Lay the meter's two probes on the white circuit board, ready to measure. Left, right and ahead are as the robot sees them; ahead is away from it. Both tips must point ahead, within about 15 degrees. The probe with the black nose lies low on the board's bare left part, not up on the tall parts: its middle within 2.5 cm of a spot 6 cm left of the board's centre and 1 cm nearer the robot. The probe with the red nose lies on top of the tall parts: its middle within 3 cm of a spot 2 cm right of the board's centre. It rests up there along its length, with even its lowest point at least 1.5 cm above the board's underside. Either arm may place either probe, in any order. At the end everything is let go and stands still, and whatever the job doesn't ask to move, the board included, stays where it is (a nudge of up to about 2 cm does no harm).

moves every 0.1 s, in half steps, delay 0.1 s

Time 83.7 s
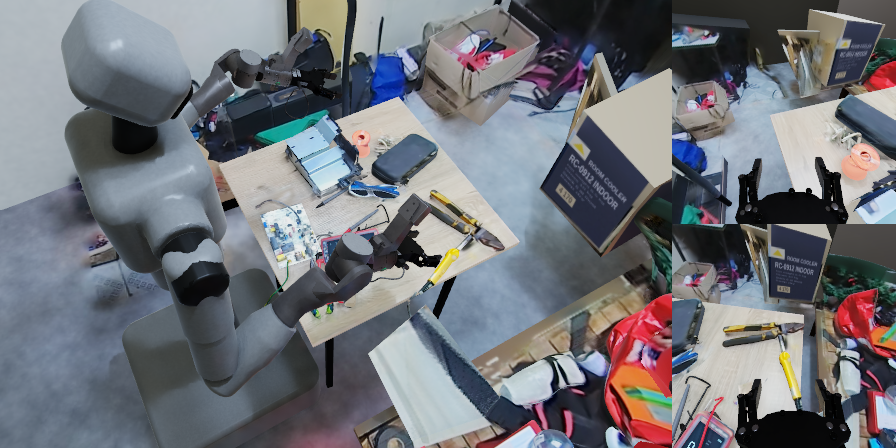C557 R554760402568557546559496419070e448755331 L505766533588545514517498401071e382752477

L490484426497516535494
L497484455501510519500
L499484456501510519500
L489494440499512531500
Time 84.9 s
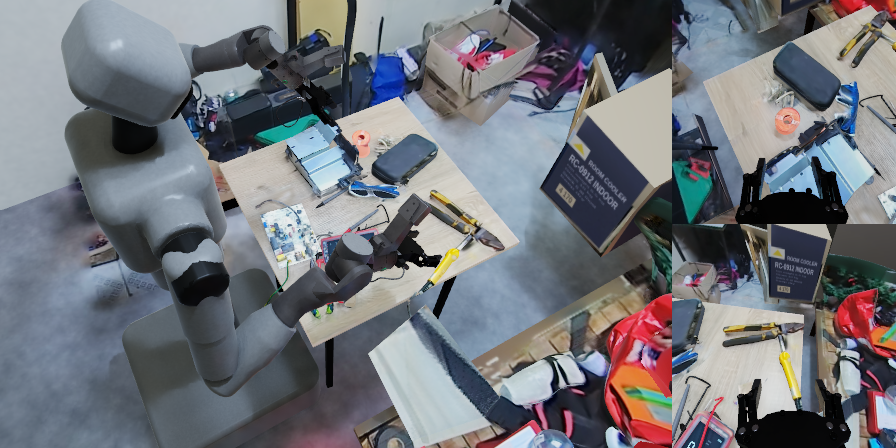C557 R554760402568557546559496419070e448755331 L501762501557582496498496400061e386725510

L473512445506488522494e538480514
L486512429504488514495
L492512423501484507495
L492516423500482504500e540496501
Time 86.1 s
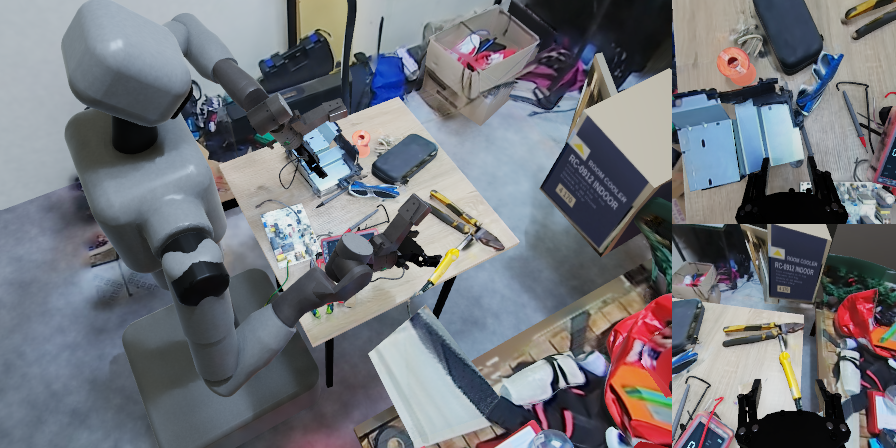C557 R554760402568557546559496419070e448755331 L492774464540590517542498409046e418705514

L498518467504484500500
L499516472503484499500
L497516476503486499500
L497512480503488499500
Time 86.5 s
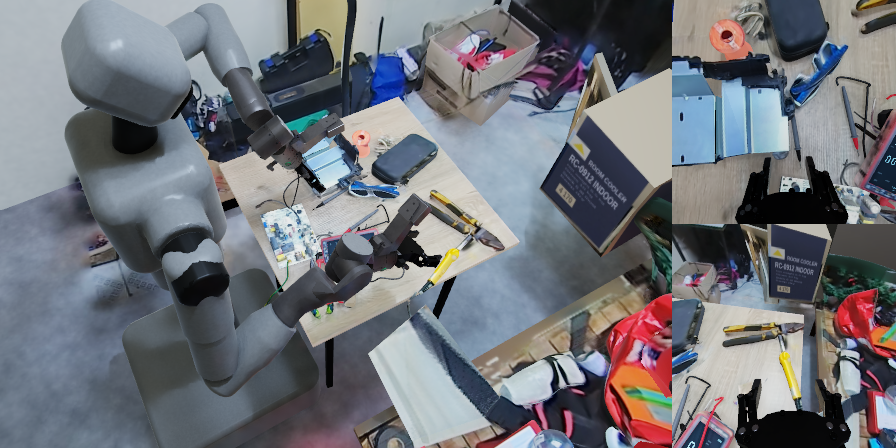C557 R554760402568557546559496419070e448755331 L491778458537590522553499415046e431697509

L498510483502492501500
L499506488502494501500
L500506491500494500500
L500506491501494498500
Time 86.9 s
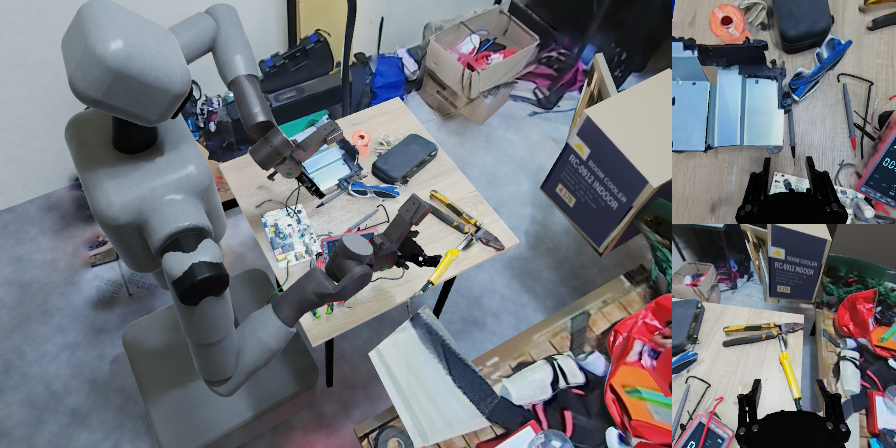C557 R554760402568557546559496419070e448755331 L491780455536590525557500418046e438694505

L499508490500492500500
L498508487502494501500
L501504494
hold
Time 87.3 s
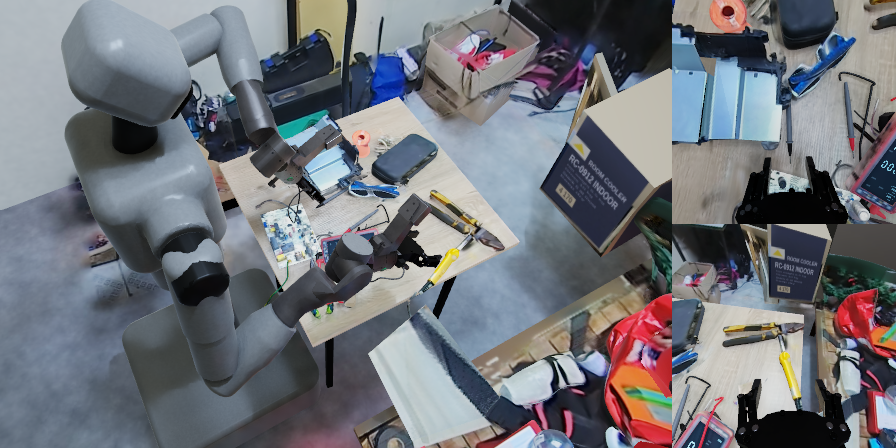C557 R554760402568557546559496419070e448755331 L490781452535590526560500420046e440694503

hold
hold
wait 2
L501510498500500500489
L501520498500500500489
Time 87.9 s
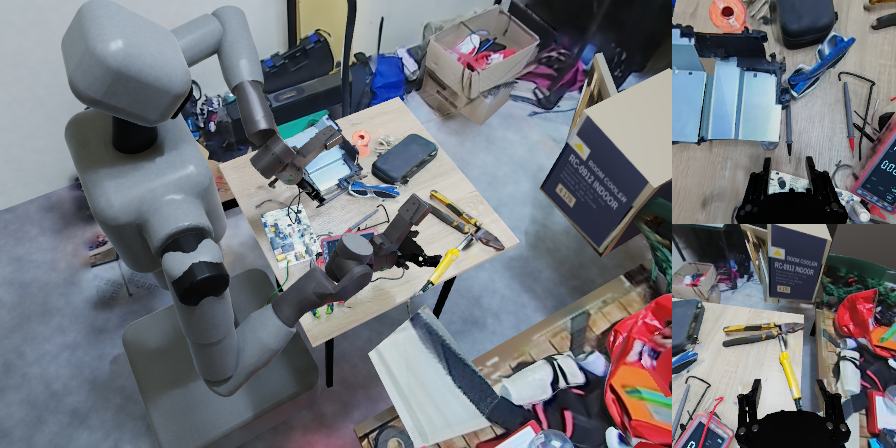C557 R554760402568557546559496419070e448755331 L491781453535590527561500421042e441694502

L501536498500500500479
L499542497499500502484
L497538496499500502490
L503530499500500500495
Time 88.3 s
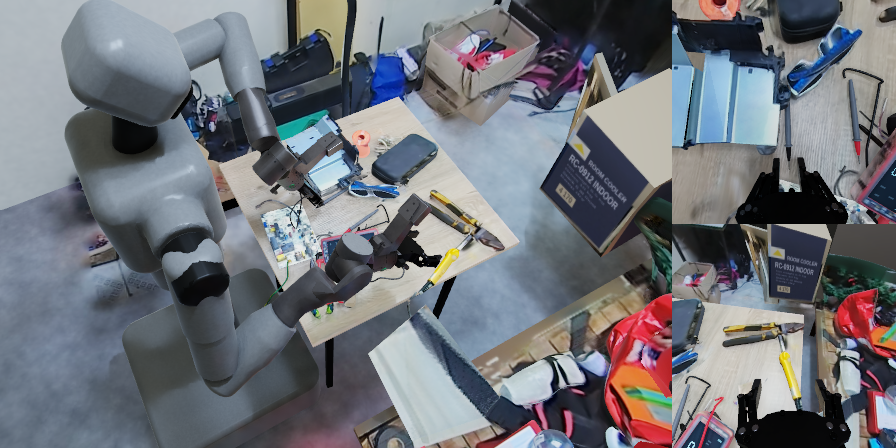C557 R554760402568557546559496419070e448755331 L491788453535590527561500421021e442697501

L504524502
L503520504
L502518501
L502516501
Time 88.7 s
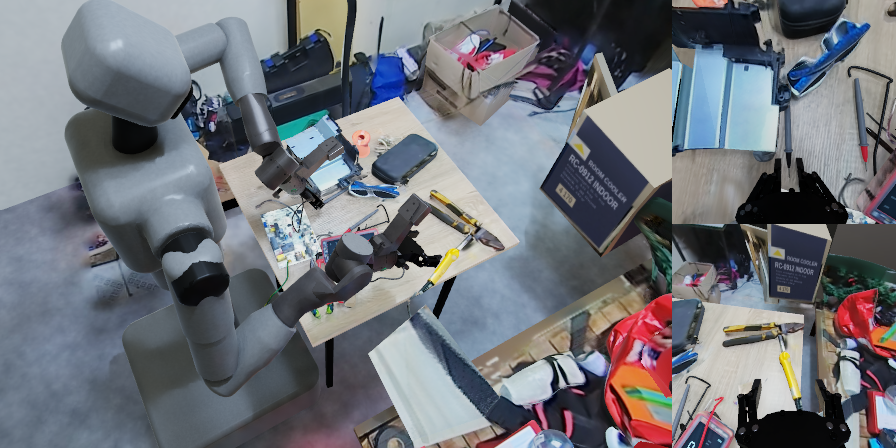C557 R554760402568557546559496419070e448755331 L492792453535590527561500421018e442699500

L502516501
L502512501
L500510500499500502493
L500508500500500500493
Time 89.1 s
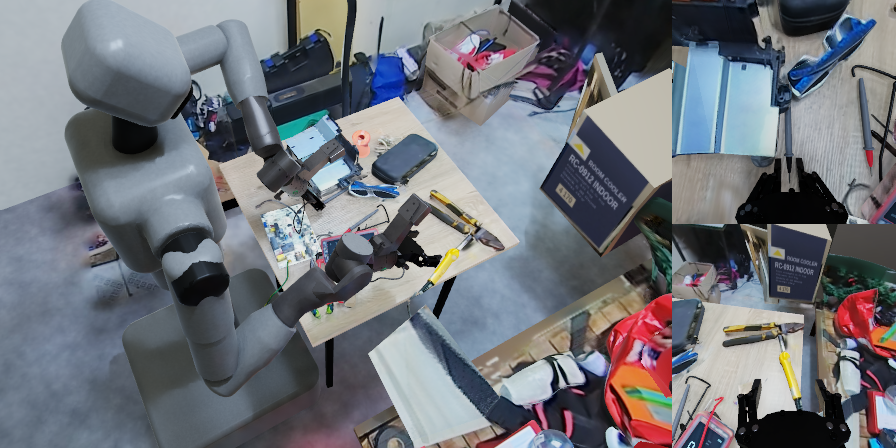C557 R554760402568557546559496419070e448755331 L493794454535590527561500421016e442700500

L498506499500500500484
L499504497500502500488
L499504497499500502492
L499502497499500502492
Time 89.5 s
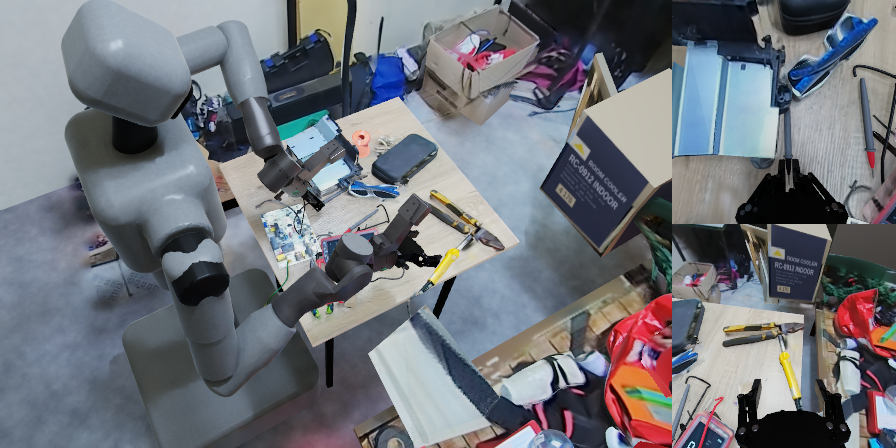C557 R554760402568557546559496419070e448755331 L493794454535590527561500421009e442701500

L499502497500500500492
L496504498
L496502498
L496502498
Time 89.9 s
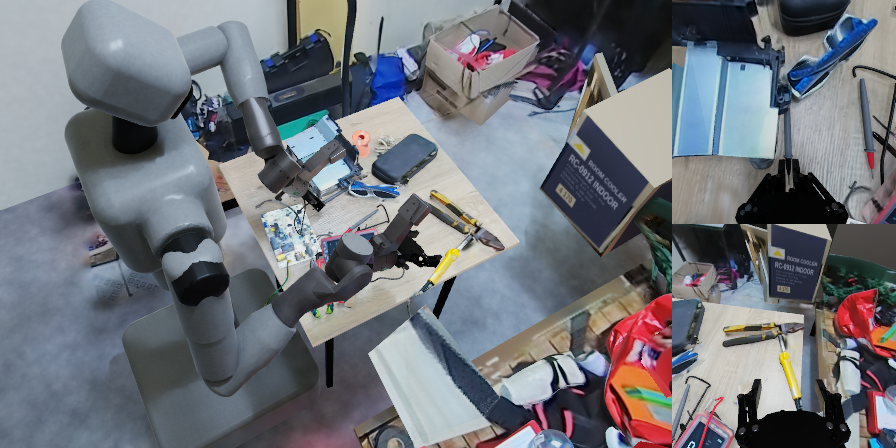C557 R554760402568557546559496419070e448755331 L493794454535590527561500421009e442701499

L496502498
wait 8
L496500495
L490500493
L484498487499502502492
L481498485499504502492
L484498487
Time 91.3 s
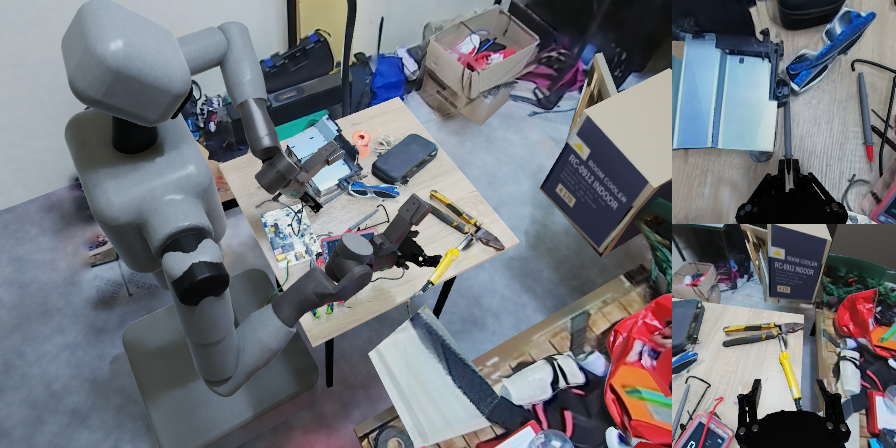C557 R554760402568557546559496419070e448755331 L490794451535590526560500420009e442701499

L490498490501506498492
L492498489501512498492
L492498489500512500492
L497498494500516500492
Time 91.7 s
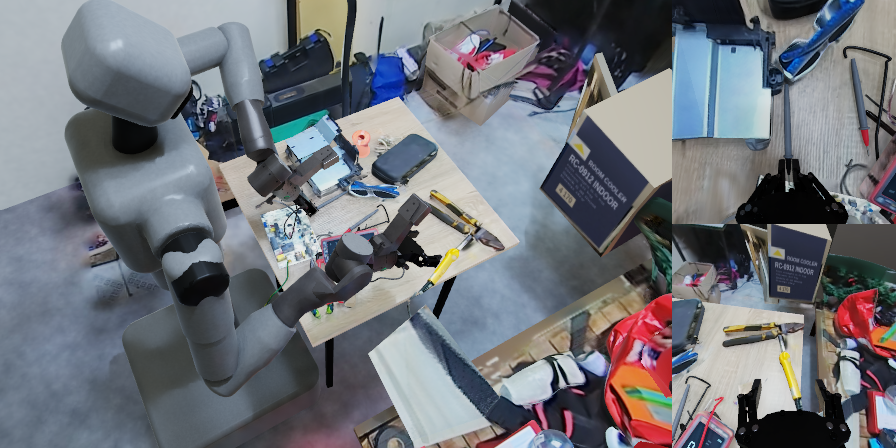C557 R554760402568557546559496419070e448755331 L488794449537590524555500417009e442701500

L502498496500522500492
L505500498500522500492
L506500501500518500492
L505500503501512498492
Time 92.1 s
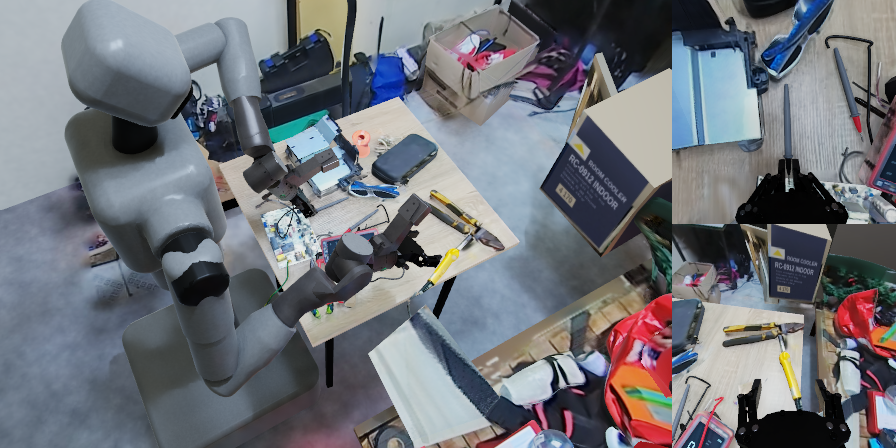C557 R554760402568557546559496419070e448755331 L488794448539590518543500410009e441699501

L505500503501506498492
L505500503
L505500503
L504500505
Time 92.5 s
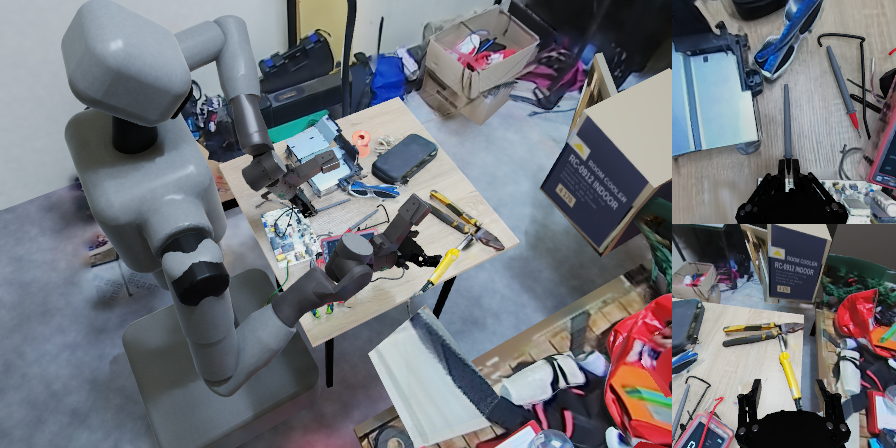C557 R554760402568557546559496419070e448755331 L488795448540590517540499408009e440699502

L504500505
L505500503
L505500503
L504500505
L504500505
L505500503
L505500503
L504500505
L504500505
L505500503
L505498503500500500514
L504498505500500500511
L511494506502500501510
L518492510501500503500
L530492512498500504500
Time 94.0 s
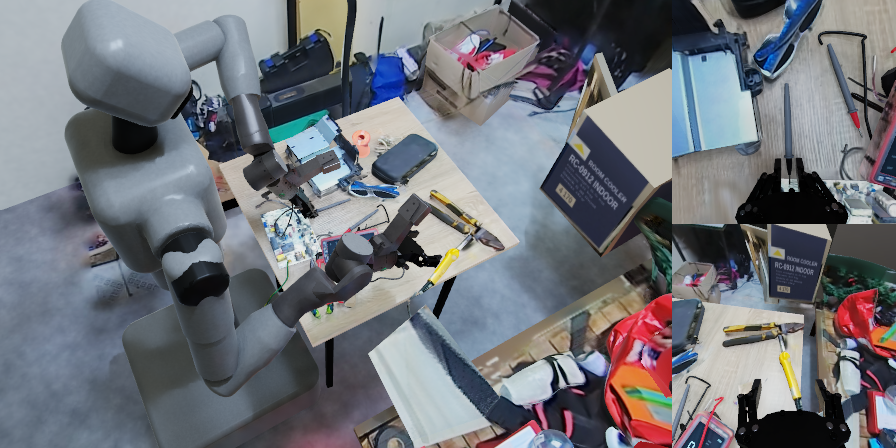C557 R554760402568557546559496419070e448755331 L489795448538591517539500408020e440698502

L541492517497498505500
L536494517497498505500
L531494514e493512505
L519498508500498500494e491518504
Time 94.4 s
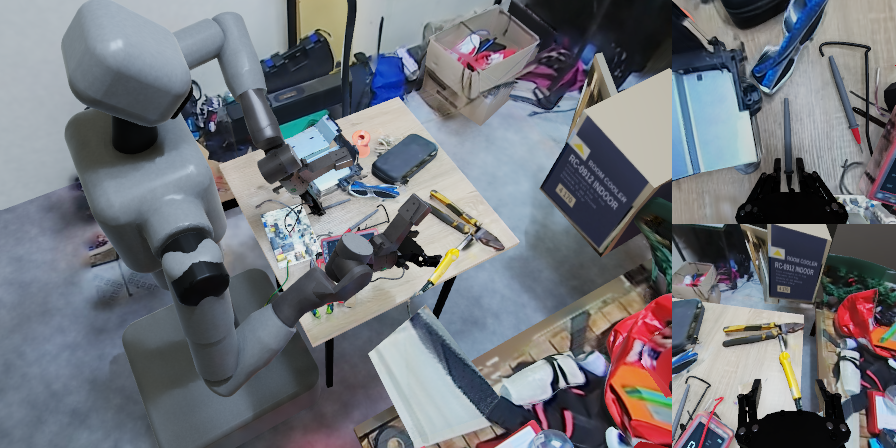C557 R554760402568557546559496419070e448755331 L494794450535593515539500408020e440698502

L507504504500498500494
L504502502500500500482
L504498502500500500485
L504498502500498500492
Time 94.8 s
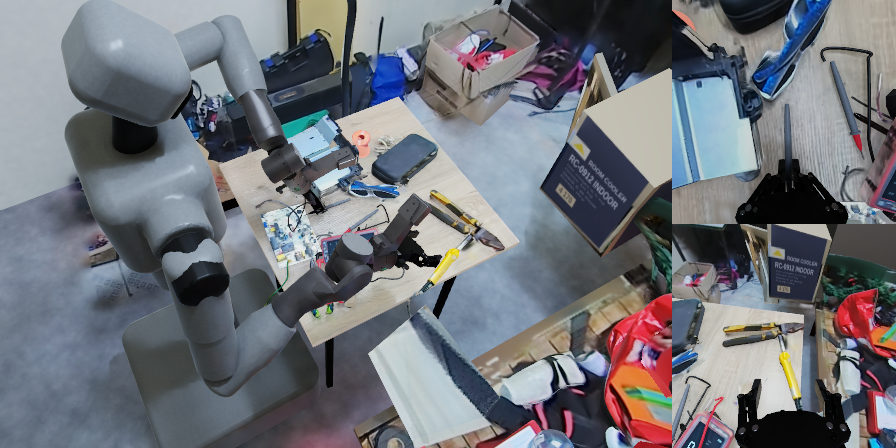C557 R554760402568557546559496419070e448755331 L495795451534593515540500408009e439700503

L504498502500498500492e494512503
L505490503501500498492e491510504
L504484502
L503468499500508500492
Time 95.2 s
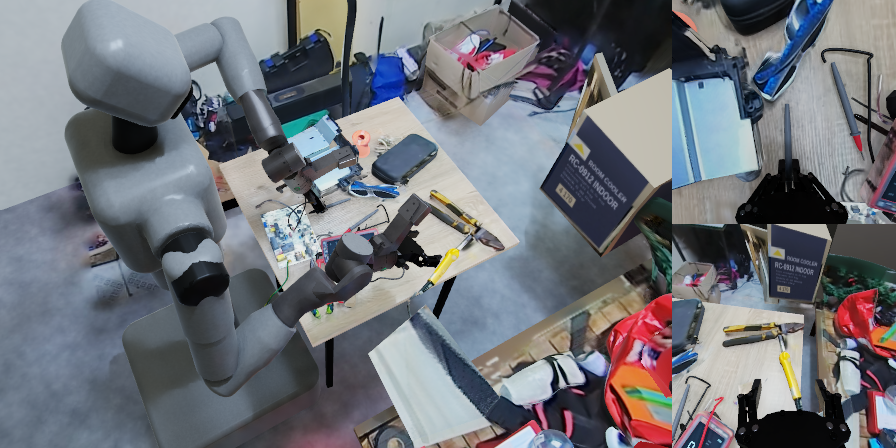C557 R554760402568557546559496419070e448755331 L495794451534593515540500408009e438700504

L504452500500514500492
L510452503499514497492
L508462502499512497492
L504478502501506498492
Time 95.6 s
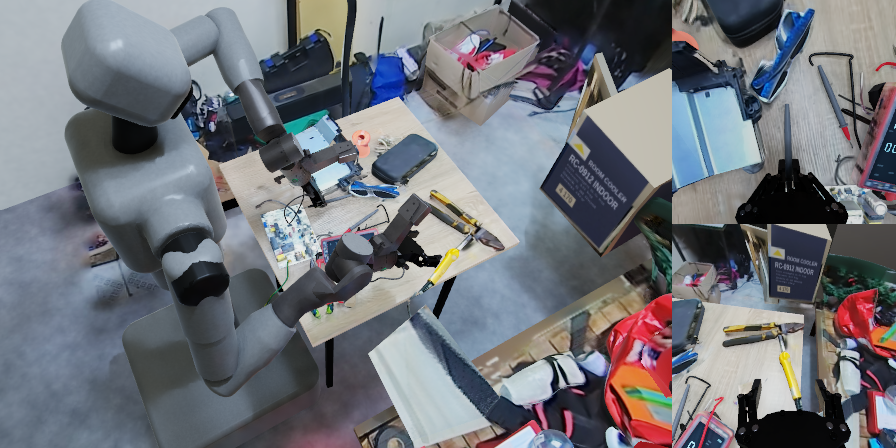C557 R554760402568557546559496419070e448755331 L495787451535593511531500405009e436697506

L506488501
L504494500e496508503
L504496500e496508503
L503498499
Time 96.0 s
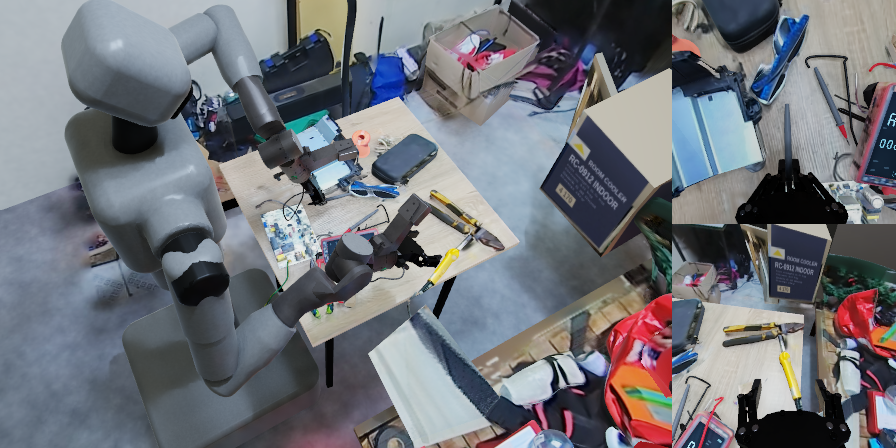C557 R554760402568557546559496419070e448755331 L495786450535593511530500405009e436696506

L504496502
L504496502
L504496502
hold
hold
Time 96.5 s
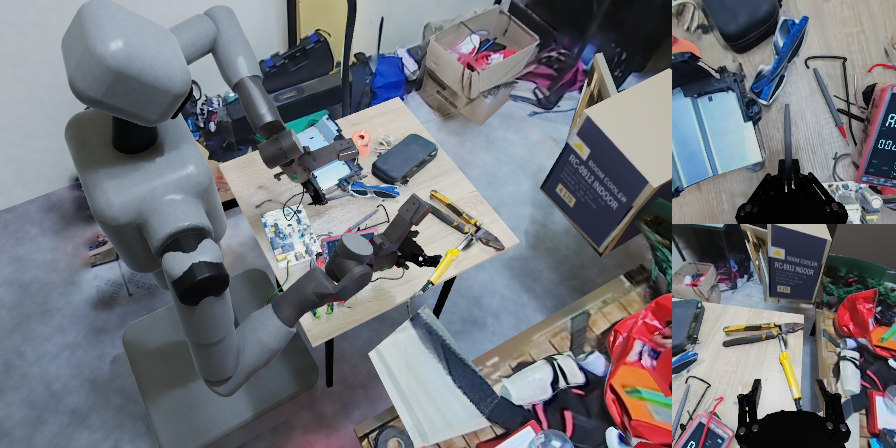C557 R554760402568557546559496419070e448755331 L495786451535593511530500405009e435696507

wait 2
L498496499500506500492
L496490498500514500492
L495480497500526500492
L492474498500534500492
L487478500500536500492
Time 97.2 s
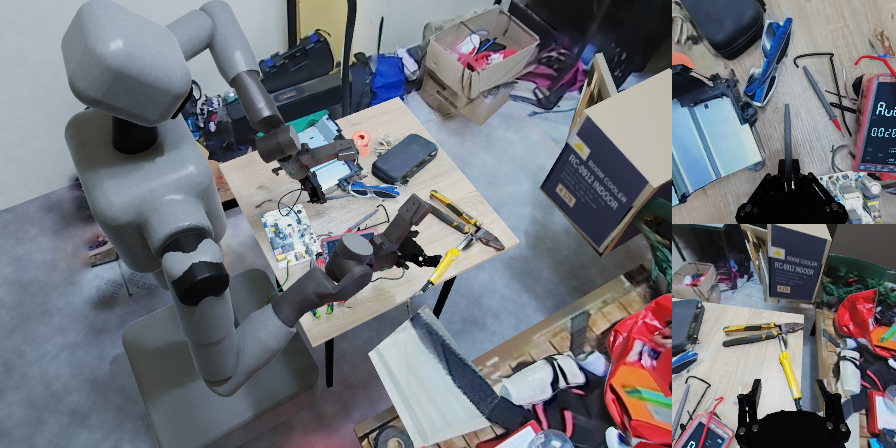C557 R554760402568557546559496419070e448755331 L494783450537593505514500401009e432693509

L483486498500538500492
L479496498500538500492e464492524
L477498497500538500492e464496521
L474502493499538502492
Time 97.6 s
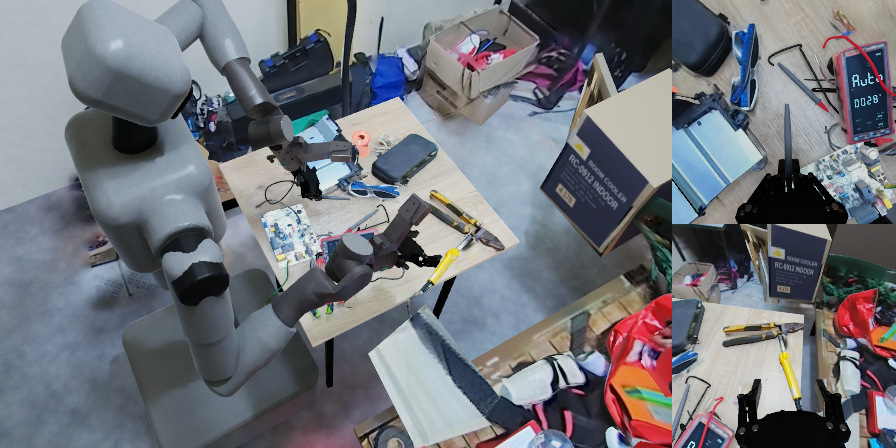C557 R554760402568557546559496419070e448755331 L491781449537593495485500401009e426689513

L476502494500538500492
L479502498500538500492
L477502497499538502492
L476500498500538500492
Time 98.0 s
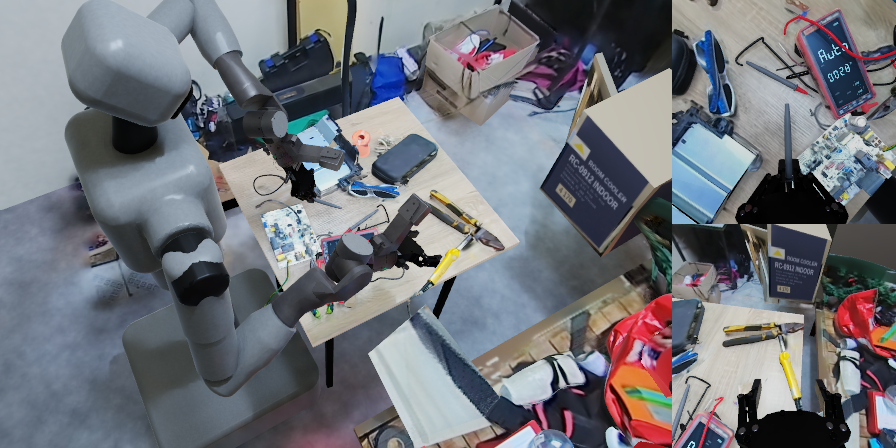C557 R554760402568557546559496419070e448755331 L487781448534593484458500409009e421687516

L476500498502538501492
L475502496501536503492
L480500496500536500492e483494507
L479500498500538500492e483492507
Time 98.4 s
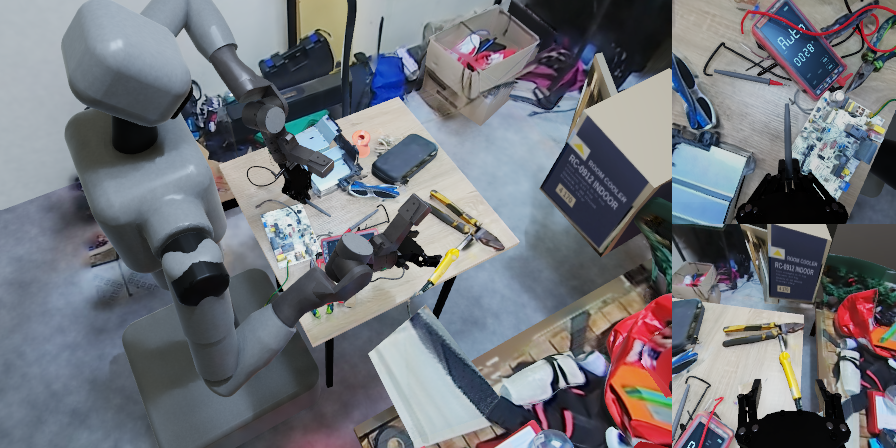C557 R554760402568557546559496419070e448755331 L483781447529593476434501425009e417684518

L477502497499538502492
L479502498501538503492
L479500500502536501492
L480500498500538500492
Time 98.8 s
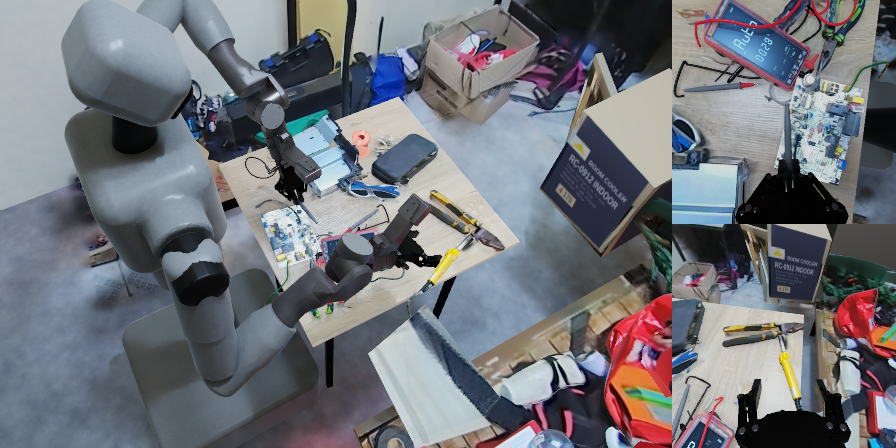C557 R554760402568557546559496419070e448755331 L478781446520593468416500446009e416681518

L479502498500538500492
L480502498502538501492
L480502496500538500492e505492498
L483500498500538500492e503500499
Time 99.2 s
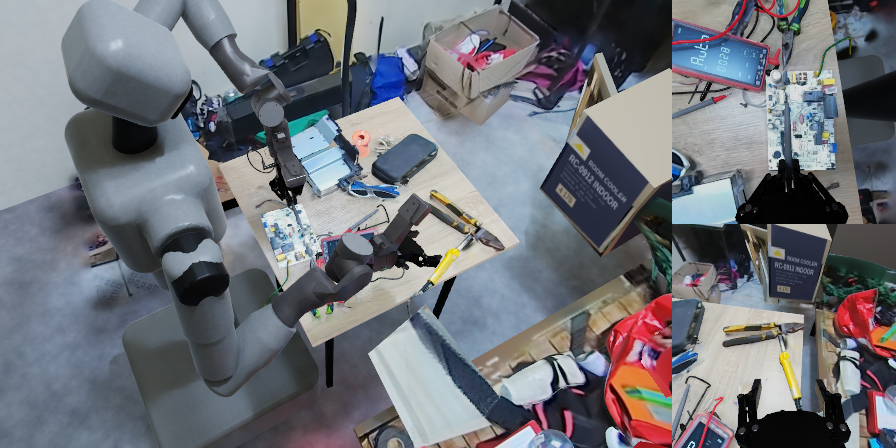C557 R554760402568557546559496419070e448755331 L474782445511593464404500473009e418676517

L480500496499536502492
L481500494500538500492
L480502496500540500492
L480502498500538500492e511504497
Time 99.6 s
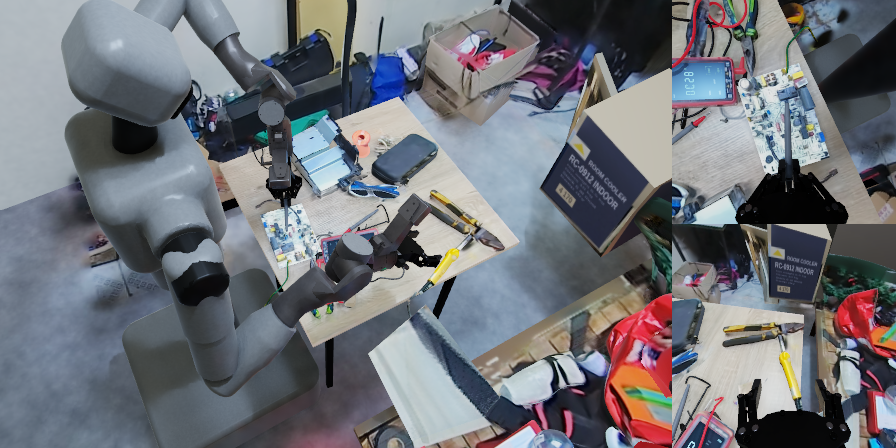C557 R554760402568557546559496419070e448755331 L470782444500593462400500500009e419676516

L480502498502538501492e508510498
L479502493499538502492
L481504492499538502492
L481510497500538500492
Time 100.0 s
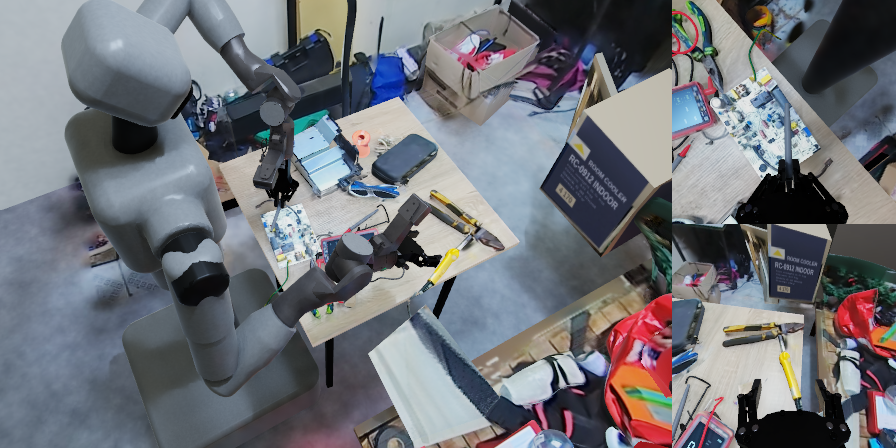C557 R554760402568557546559496419070e448755331 L466782443489593464404500528009e422676515

L483512498500540500492e520514493
L481512497502540501492e520518493
L483512493499538502492
L481514492499538502492
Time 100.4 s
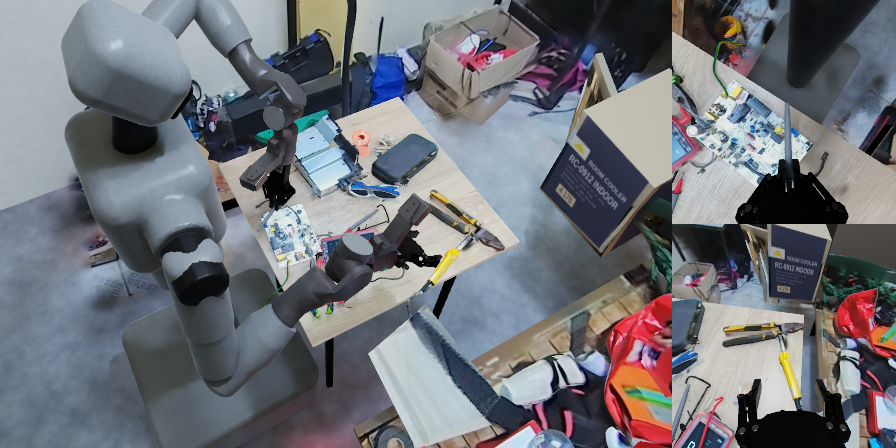C557 R554760402568557546559496419070e448755331 L462784443480593469416500554009e427678513

L484516496500538500492
L481514497499540502492
L481514497501540503492
L484518496502538501492e525520484
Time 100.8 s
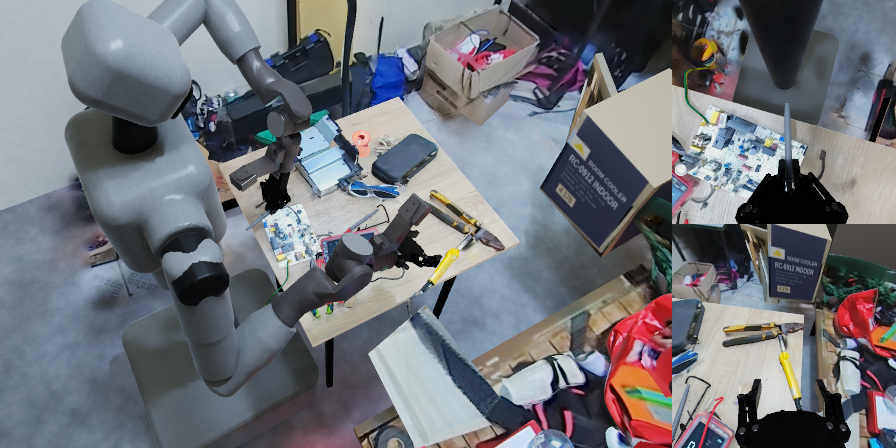C557 R554760402568557546559496419070e448755331 L460787442472593476434500575009e433679509

L484522496500540500492e525524484
L489524494499538502492
L495526497499536502492
L511522506499526502492
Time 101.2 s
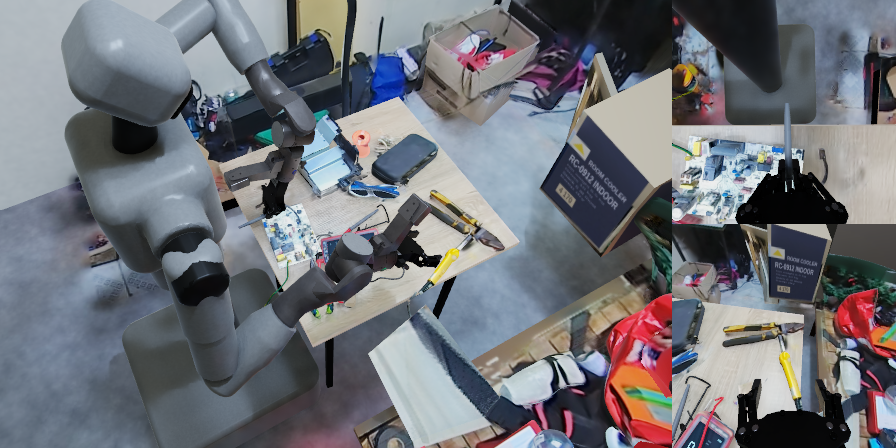C557 R554760402568557546559496419070e448755331 L458791442467593484458500591009e438682505

L522516510501516503492
L530510512502508501492
L525504509
L519502508
